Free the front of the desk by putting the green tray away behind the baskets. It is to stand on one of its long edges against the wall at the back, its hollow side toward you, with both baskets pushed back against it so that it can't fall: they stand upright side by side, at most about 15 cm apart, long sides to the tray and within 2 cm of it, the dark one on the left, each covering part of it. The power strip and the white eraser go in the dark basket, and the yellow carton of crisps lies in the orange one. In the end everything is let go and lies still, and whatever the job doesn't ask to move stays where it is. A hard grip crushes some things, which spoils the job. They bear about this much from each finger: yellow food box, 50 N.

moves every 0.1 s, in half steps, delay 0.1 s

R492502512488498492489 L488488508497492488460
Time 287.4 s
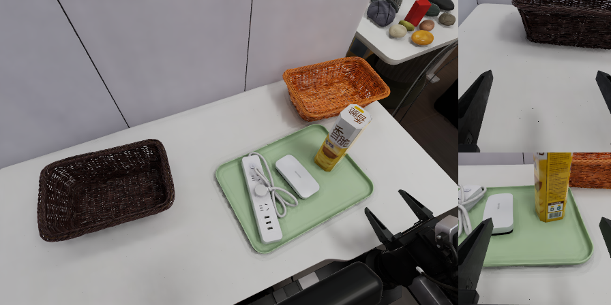C560 R588635305456504590590503544095 L438639240459510591591495542095

R485506524474496484489 L474474512496486474460
R478502529465496480494 L466468522493482468461
R479500532463496476500 L471470530489486466479
R479504545463498476500 L462478544488484468491
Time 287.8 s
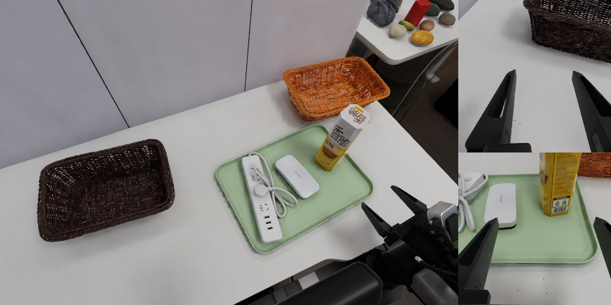C560 R585634309455523587589502545084 L432634243452520585583478552043

R469510554463494476500 L460484559487486470500
R477514540473496483500 L471498544488492479500
R488512532477500487500 L467502533489484477500
R490510526482500487500 L474498537493482472500
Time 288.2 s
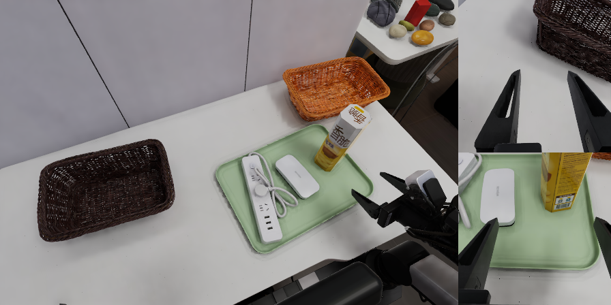C560 R581635316457542580588501547084 L426632250448532579572467561042

R476510524480498486500 L495498548491488467500
R464516521477496487500 L505506546489488466500
R446522513479490488500 L516506547488490468500
R445526510483496488500 L519504546490486469500
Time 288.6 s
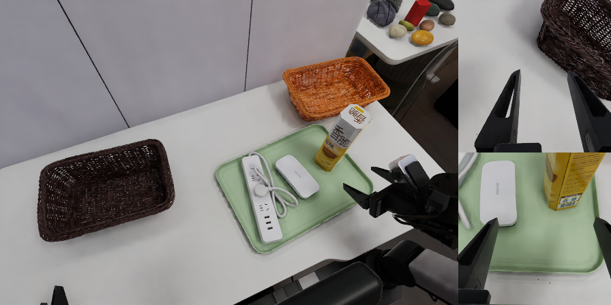C560 R576636320460553574588501547084 L425631258449547572555454570042

R440528506483494488500 L520504547490486469500
R442526506485492489500 L520504547489488471500
R449524510485494489500 L518504543489486471500
R453524511484496486500 L518504543490486469500
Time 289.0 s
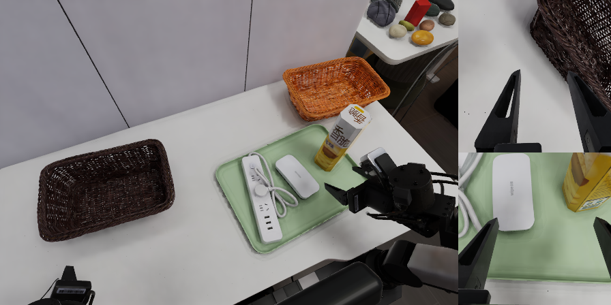C560 R566640321460562567587502549084 L429631266453561564535446577042

R458522516483496485500 L518504543490486469500
R461526517481496485500 L518504543490484469500
R465524519481496485500 L519506544490484469500
R467524520481498485500 L519506544490486469500
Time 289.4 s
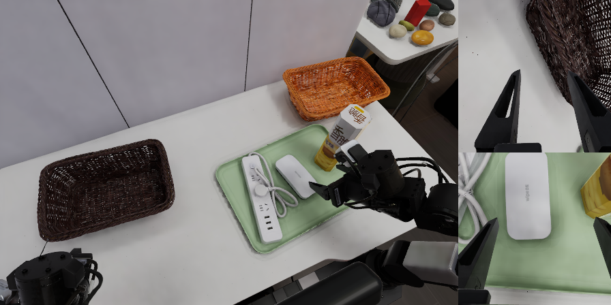C560 R559643324464572559586501551084 L432631273461573556512444582042

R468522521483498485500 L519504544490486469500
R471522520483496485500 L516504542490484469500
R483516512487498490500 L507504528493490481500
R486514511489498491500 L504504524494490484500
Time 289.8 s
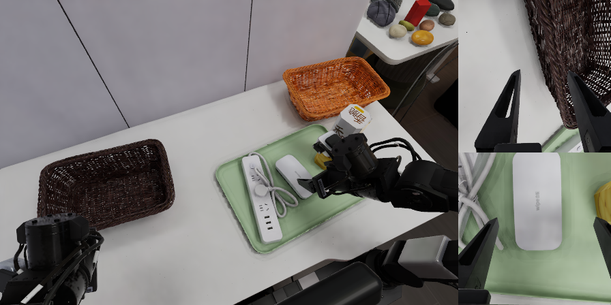C560 R554646327468580551585500553084 L436632281472582549495448585042

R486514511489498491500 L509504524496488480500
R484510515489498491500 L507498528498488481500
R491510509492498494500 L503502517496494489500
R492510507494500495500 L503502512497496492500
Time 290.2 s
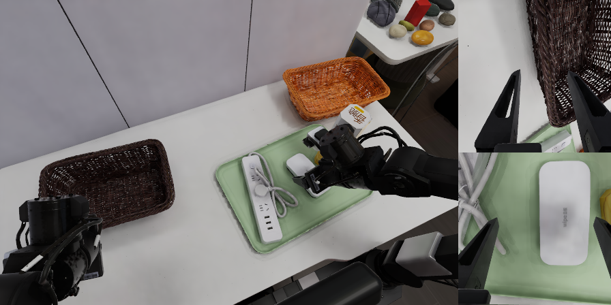C560 R552647328471584545584500554084 L437632284478586546484451586042

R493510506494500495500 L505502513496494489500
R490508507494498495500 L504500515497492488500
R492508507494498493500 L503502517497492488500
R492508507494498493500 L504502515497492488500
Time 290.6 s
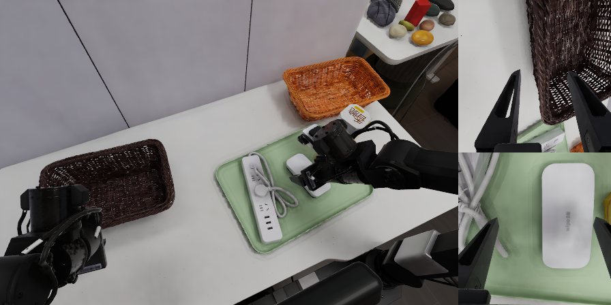C560 R550647329473587542584500554084 L439632286483589543477454586042

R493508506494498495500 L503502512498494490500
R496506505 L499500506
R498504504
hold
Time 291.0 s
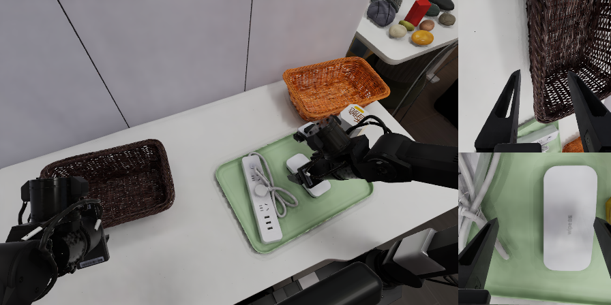C560 R549648330474588540584500554084 L439633288485590542473455585042

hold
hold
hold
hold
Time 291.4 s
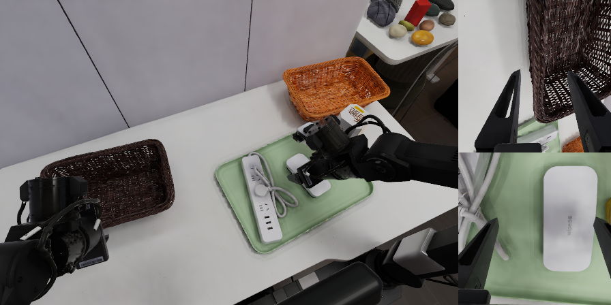C560 R549648330475588539584500554084 L439632288486590542473456585042

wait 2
R527508488511500505500 L498516504
R552514478519498511500 L497530505
R550510477514500508500 L498528504
R543506482517502510500 L497528505
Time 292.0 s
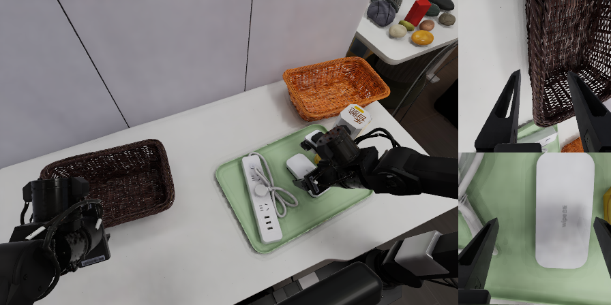C560 R556652327472585544583499555084 L439636289486590542472456585042

R538510489521500512500 L497528512
R535514485513500506500 L497524507
R514516498506502505500 L497522505
R498520510505500504500 L497520507
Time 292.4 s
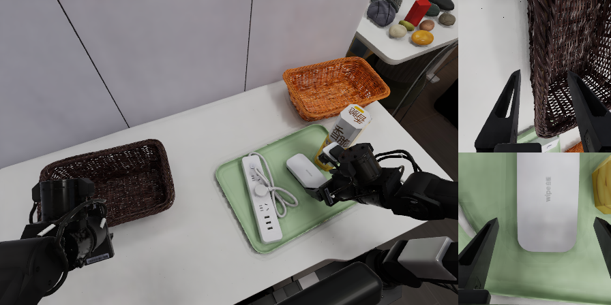C560 R560654326467579552583499555084 L438639291486589542472455585042

R498530508 L497520505
R500528504 L498516504
R498522504 L498512504
R498518504 L498512504
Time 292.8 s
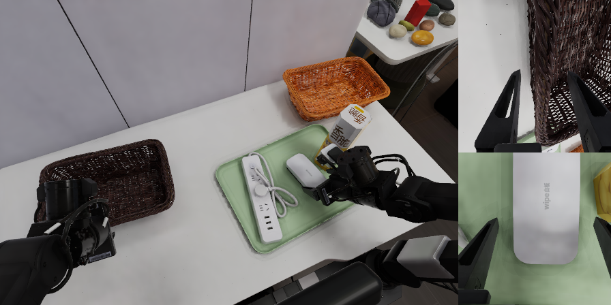C560 R560658327467578552583498555084 L438642292486590542472455585042

R498518504 L498512504
R498518504 L498512504
R498518504 L498510504
R498518504 L498510504
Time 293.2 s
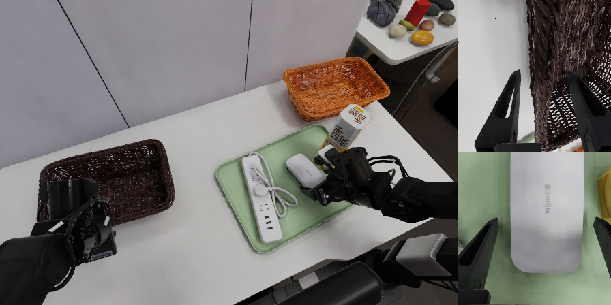C560 R560661328467578552583498555084 L437644292486590542472455585042

R499512502 L499508502
R500506500 L500506500
hold
hold
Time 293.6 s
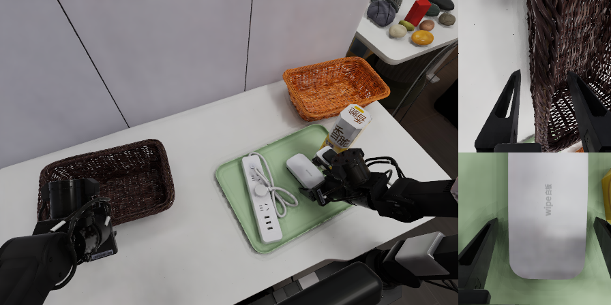C560 R560662328467579552583498555084 L437645293486590542472456585042

hold
hold
R500500500500500500460 L500500500499500502460
R500500500500500500460 L500500500500498500460
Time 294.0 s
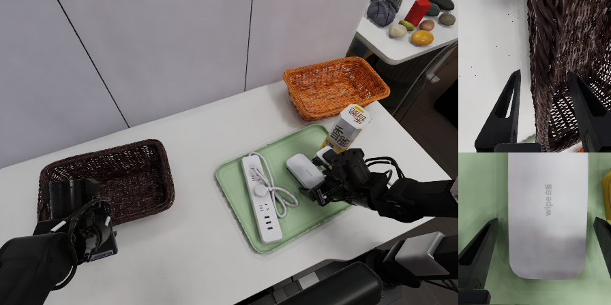C560 R560662328467579552583498555070 L437645293486590542472456585028

R500500500500500500471 L502500501500500500472
R500500500500500500482 L502500501500500500484
R500500500500500500482 L500500500500500500484
R500500500500500500482 L499500502500498500484
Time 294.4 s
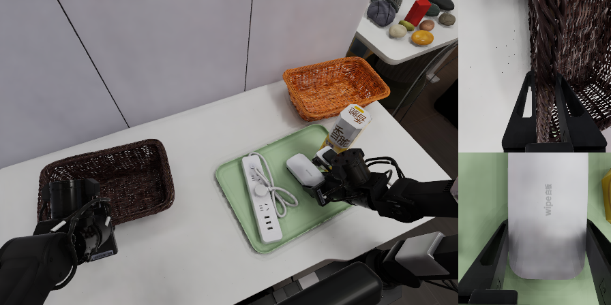C560 R560662328467579552583498555060 L437645293486590542472456585017

R498474499 L510496474500504500490
R498446499 L521492446500508500490
R494426495 L528492425500510500490
R486420496505500504490 L531492424500510500490
R488444497505500504490 L521492450500508500490
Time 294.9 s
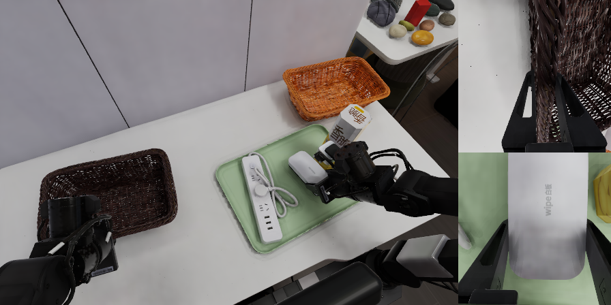C560 R559653327468581550583498555060 L441645282487590542475456587017

R489452495 L516492461502508501490
R493456492 L514494465502508501490
R490454493 L517492464502506501490
R491464496 L514492474502506501490
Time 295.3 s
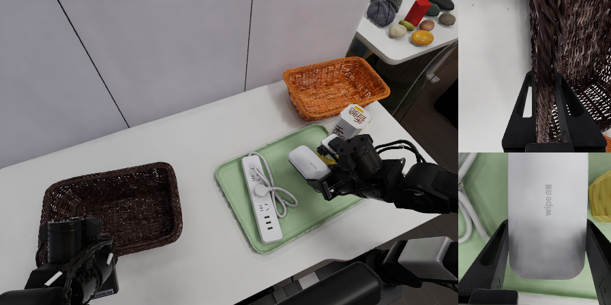C560 R558646326468580551583498555060 L444645275489590541479457588017

R495480497 L512494479
R498490499 L508496482
R501494498 L508496484
R500494500 L508498484
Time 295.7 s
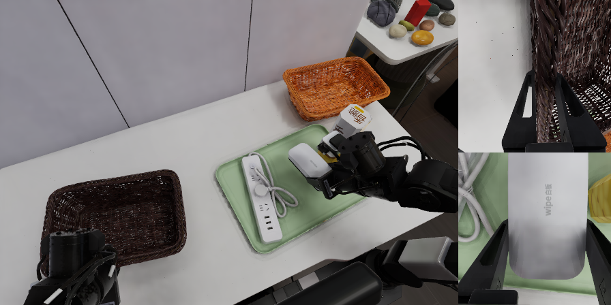C560 R557644325468580551583498555060 L445645271490591541480458588017

R500494500 L507498485504502500490
R500494500 L508498484
L507498485
L506498492
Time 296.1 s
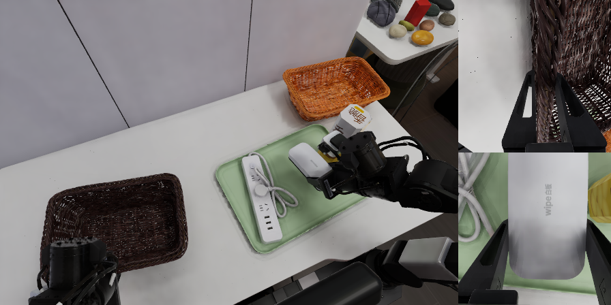C560 R557643325467579551583498555060 L446645269490590543481456588017

L503498497
hold
hold
hold
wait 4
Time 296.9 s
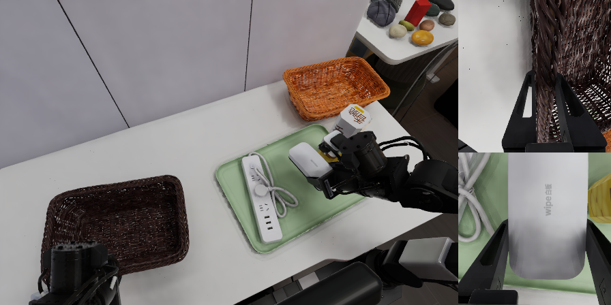C560 R557643325467579552583498555060 L447645268490590543481456588017

L500500500500502500526
L500500500500502500526
L498500499499500502521
L500500500499500502505
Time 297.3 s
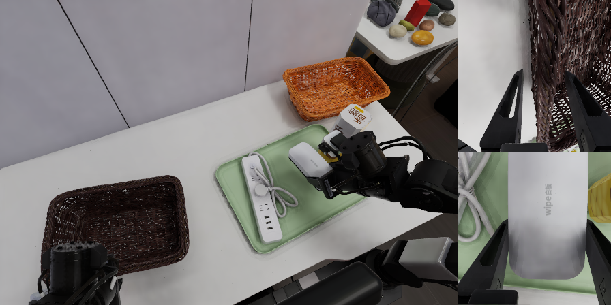C560 R557643325467579552583498555060 L447645268490590543481456588041

hold
hold
hold
R469500495501492503490 L499498497
R440498488501484503490 L500492496
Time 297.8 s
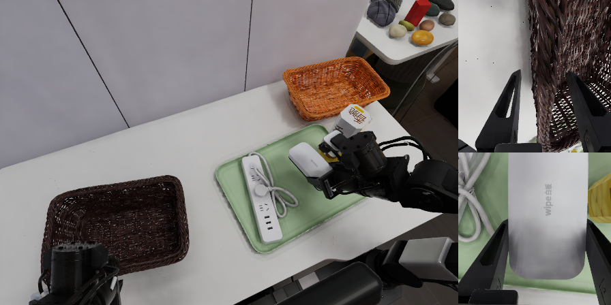C560 R556643325466579551583499556060 L447645268490590543482456588042

R421496486500478504490 L501490494
R447502491499486502490 L501490498
R448500489499488502490 L501490498
R437496484499488502490 L502488496
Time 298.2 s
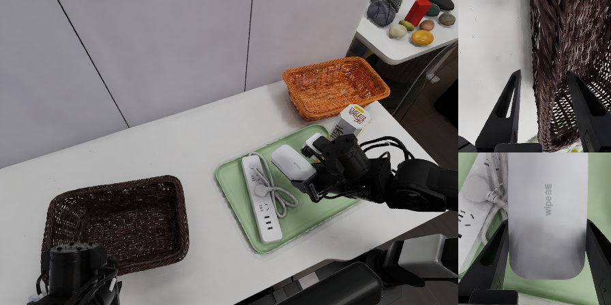C560 R545642322459578548576500565060 L447644267490590542482456588042

R422490482501486503490 L503486495
R449498487499490502490 L502488496
R449498486499490502490 L501490498
R438494482499488502490 L500488496
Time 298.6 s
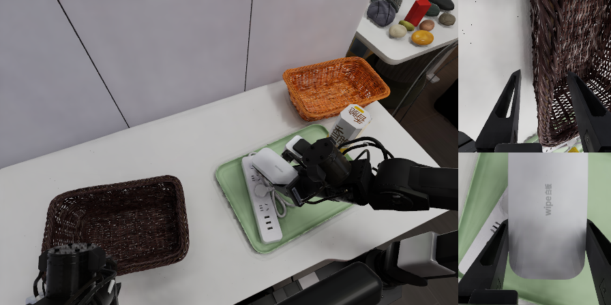C560 R533639319454576545571502570060 L447642267490590542482456588042

R423488480501486503490 L501486494
R449498487500492500490 L502490496
R449500486500492500490 L501490498
R439496483499490502490 L500488496
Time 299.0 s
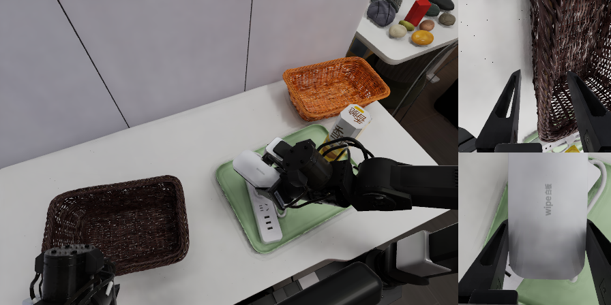C560 R522637316449575542566503575060 L448640266490590542482456588042

R424490478500486504490 L500486496
R449498486500492500490 L502490496
R450500484498492499490 L502490496
R440496481500490500490 L500488496
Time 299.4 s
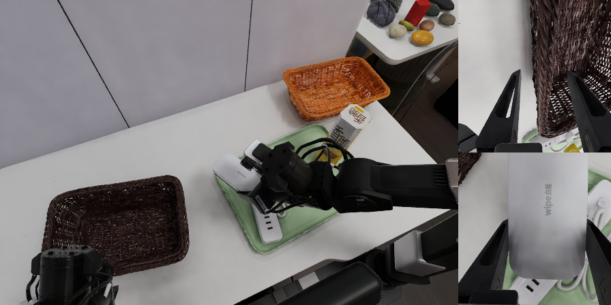C560 R511634313445573539561504579060 L448639265490590542482456588042

R424490478500486504490 L500486496
R449500486500490500490 L499490497
R449502486500492500490 L500490496
R439498481500490500490 L500488496
